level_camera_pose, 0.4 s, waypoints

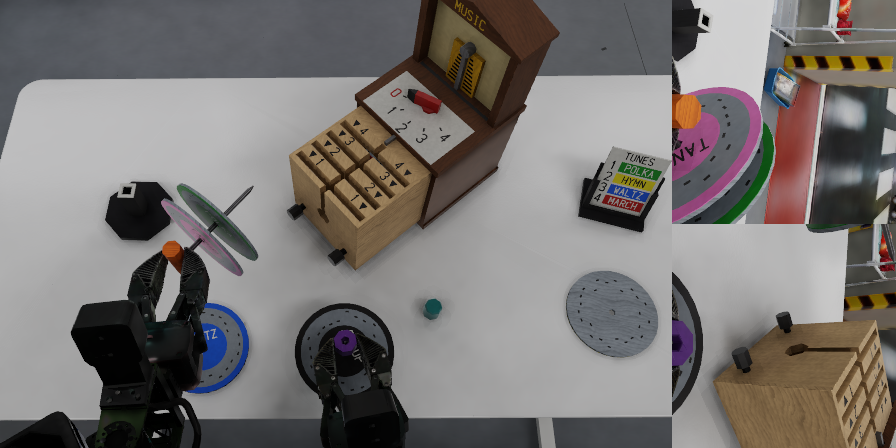R 7 749 198, -16 46 87, 98 0 18, 27. L -190 650 273, -6 37 93, 99 -6 9, 20. Camera 858, -1 90 44, 100 1 0
R502687299484546587598500518027 L453663318494537593599494509020

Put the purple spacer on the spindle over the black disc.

R502691299484547587598500518000 L453663318494537593599494509000
